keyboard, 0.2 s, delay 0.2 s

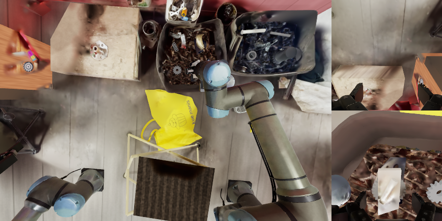R 147 744 148, -2 97 25, -100 0 -10, 76. L -526 435 -150, 2 89 45, -100 -1 6, 88. Camera 862, -2 100 -9, 100 2 0

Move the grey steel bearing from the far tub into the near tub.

R> d1 f1
